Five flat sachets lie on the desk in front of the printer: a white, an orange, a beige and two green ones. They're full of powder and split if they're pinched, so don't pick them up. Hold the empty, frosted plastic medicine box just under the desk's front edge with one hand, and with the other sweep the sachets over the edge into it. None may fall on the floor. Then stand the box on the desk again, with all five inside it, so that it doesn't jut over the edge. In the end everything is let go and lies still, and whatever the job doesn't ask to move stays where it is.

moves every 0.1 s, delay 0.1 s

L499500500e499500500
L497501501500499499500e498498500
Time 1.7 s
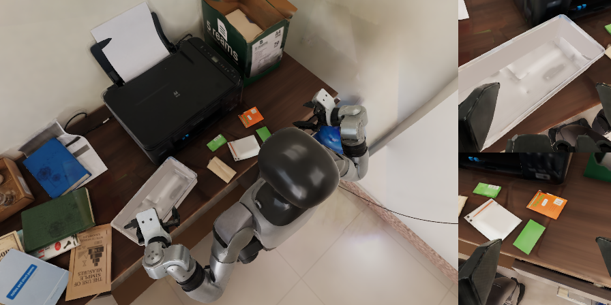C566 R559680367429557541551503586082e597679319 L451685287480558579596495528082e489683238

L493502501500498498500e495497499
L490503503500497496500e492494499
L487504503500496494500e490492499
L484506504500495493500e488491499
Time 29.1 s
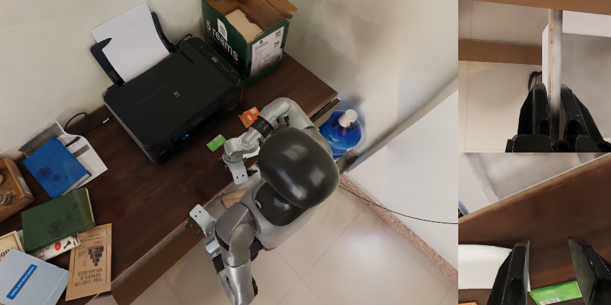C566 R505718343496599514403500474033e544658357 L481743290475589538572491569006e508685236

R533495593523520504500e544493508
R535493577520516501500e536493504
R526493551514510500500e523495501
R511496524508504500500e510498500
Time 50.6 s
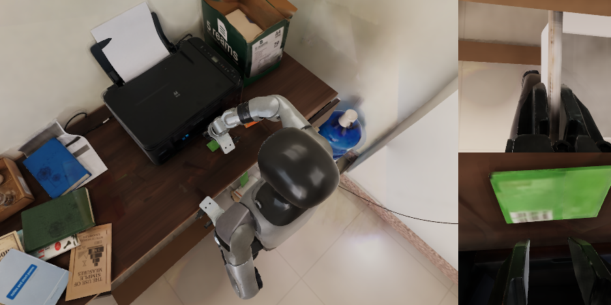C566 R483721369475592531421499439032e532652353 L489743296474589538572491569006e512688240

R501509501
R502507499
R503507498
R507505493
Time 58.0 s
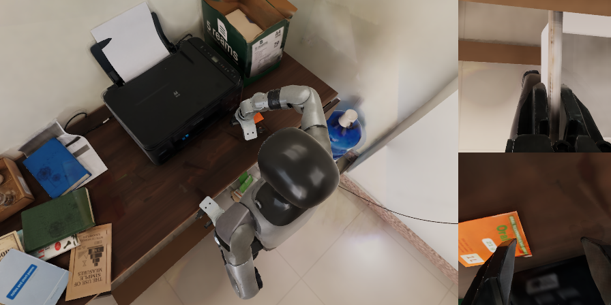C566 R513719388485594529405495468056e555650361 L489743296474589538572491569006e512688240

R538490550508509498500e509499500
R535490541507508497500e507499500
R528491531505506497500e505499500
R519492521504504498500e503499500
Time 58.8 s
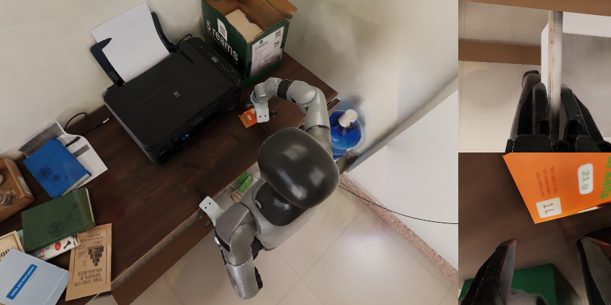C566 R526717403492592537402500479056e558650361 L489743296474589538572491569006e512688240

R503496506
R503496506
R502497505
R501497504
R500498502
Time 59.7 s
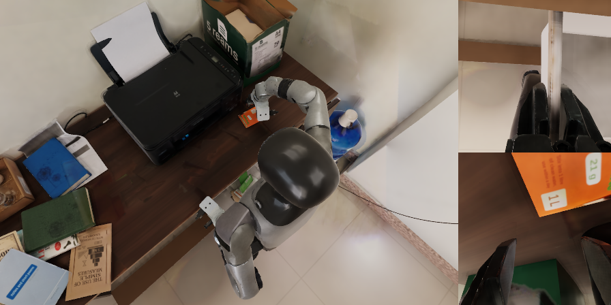C566 R527716405492592539402500480056e558650361 L489743296474589538572491569006e512688240

hold
R499506500
R499512501
R499517501
R501519501
R501518501
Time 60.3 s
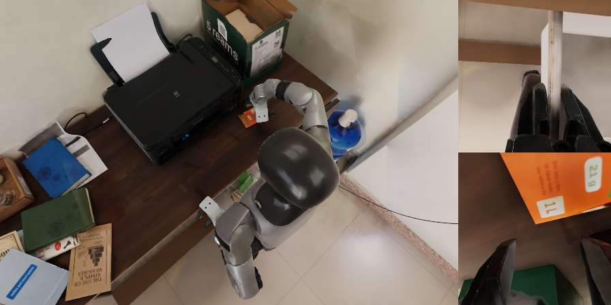C566 R525720405492592539402500479056e556653360 L489743296474589538572491569006e512688240

R502514502
R502510501
R503507499
R503506497
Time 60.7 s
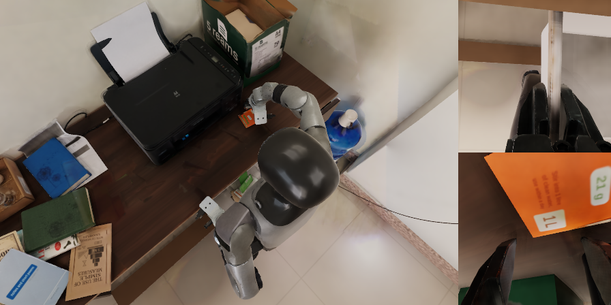C566 R525723405492591539402500480056e554655360 L489743296474589538572491569006e512688240

R501505491
R499504485
R497504481
R495504479
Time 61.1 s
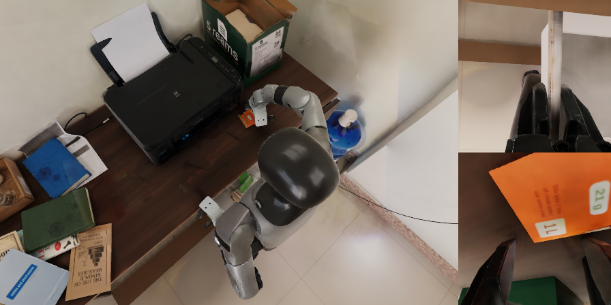C566 R525723403492591540402501479056e556655360 L489743296474589538572491569006e512688240

R495504479
R495504479
R494504478
R495504478
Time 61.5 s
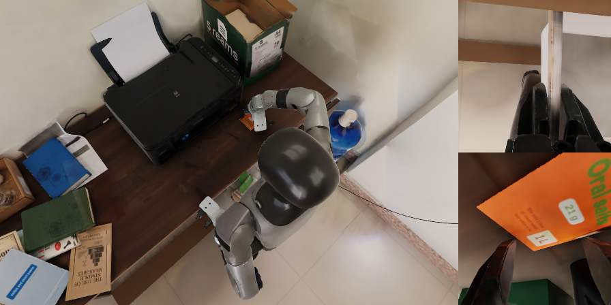C566 R524723398492591541402501479056e559654360 L489743296474589538572491569006e512688240

R495504478
R495504478
R495504478
R495504477
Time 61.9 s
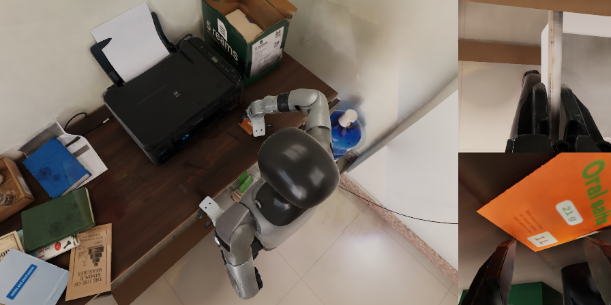C566 R523723392492591542402501479056e561654360 L489743296474589538572491569006e512688240

R495503477
R495503477
R495503478
R496504478
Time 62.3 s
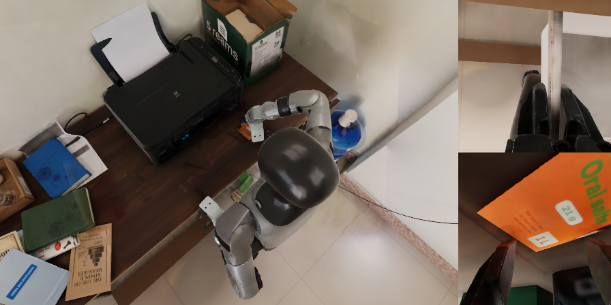C566 R522723387492591541402501480056e562654360 L489743296474589538572491569006e512688240

R496504478
R495503477
R495503476
R495503476
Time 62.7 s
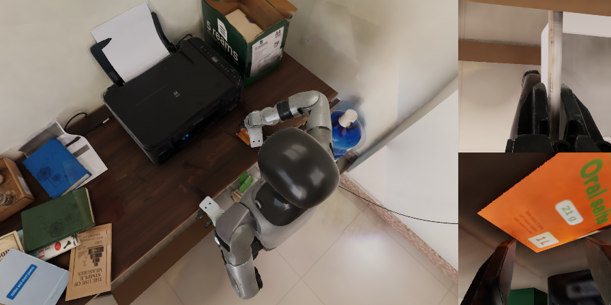C566 R521723381493591541402501481056e562655360 L489743296474589538572491569006e512688240

R495503477
R494503477496498500500
R494503477493498500500
R495503477492499499500
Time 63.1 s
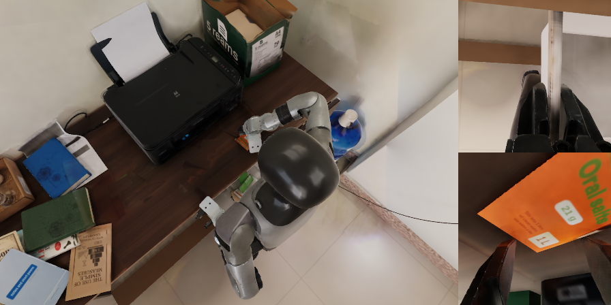C566 R519723375492591540402501480056e561656360 L489743296474589538572491569006e512688240

R496503476491500499500
R495503475490499499500
R495503475489499499500
R495502475489499498500
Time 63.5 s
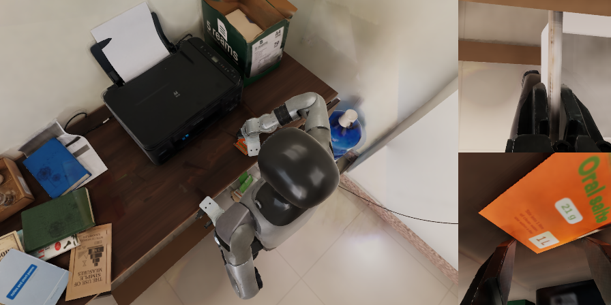C566 R518723370494594533402500481056e560657360 L489743296474589538572491569006e512688240

R495502474489499498500
R495502475489499498500
R496502475489498499500
R496502475490498499500
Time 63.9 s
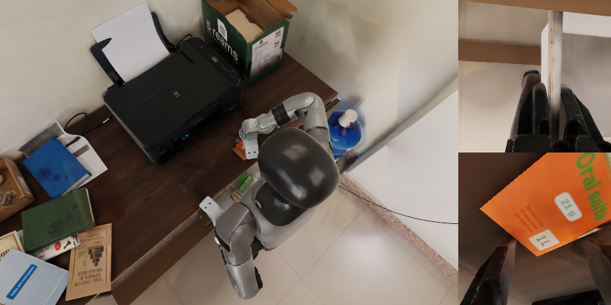C566 R516724364496597523402500481056e558657360 L489743296474589538572491569006e512688240

R496502475490499499500
R495502474490499498500
R495501474489499498500
R496501475489499498500
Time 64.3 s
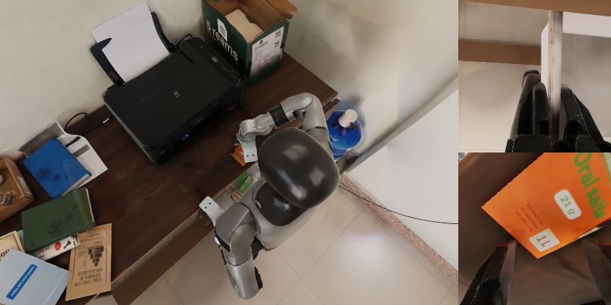C566 R515724359497599516402500481056e557657360 L489743296474589538572491569006e512688240

R497501476490499498500
R496501476490499499500
R496501476490499499500
R496501476491499499500
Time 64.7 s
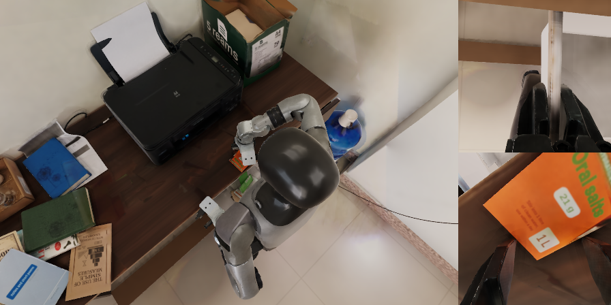C566 R514724352499600507402500480056e555658360 L489743296474589538572491569006e512688240

R497501477493500499500
R497501477494500499500
R497501475495500499500
R497501475496499500500
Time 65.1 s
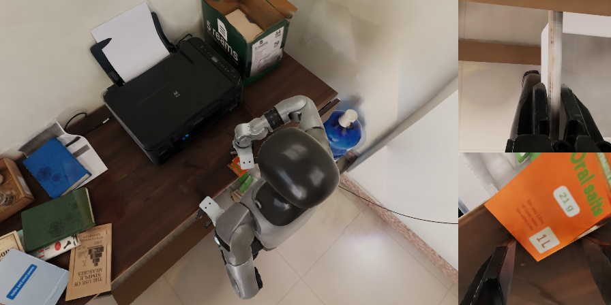C566 R513724347500600502402500481056e553660359 L489743296474589538572491569006e512688240

R497501475496499500500
R498501476497499500500
R498501476
R498501476
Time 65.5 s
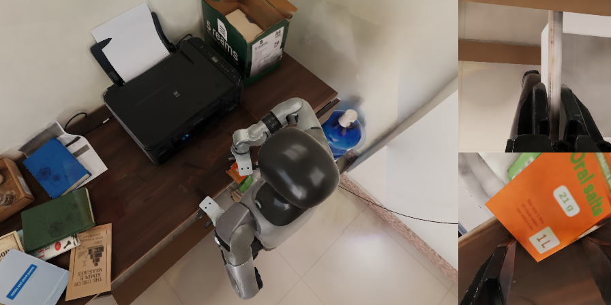C566 R511724340500600499402500481056e550662358 L489743296474589538572491569006e512688240

R498500477
R499500477
R500501478
R502501478
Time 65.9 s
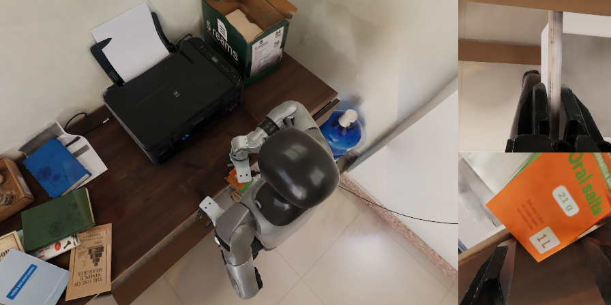C566 R510724334500600499402500481056e547664357 L489743296474589538572491569006e512688240

R504501477
R505500477
R505500480
R505500484
